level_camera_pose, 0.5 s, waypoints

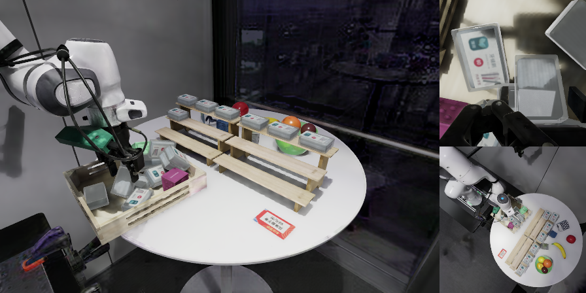R -265 395 547, 0 100 3, -92 -1 39, 64. Camera 453, -1 49 87, 100 1 0
R434599387500600503408499539064

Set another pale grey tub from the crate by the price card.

R433601387501600505408499538064
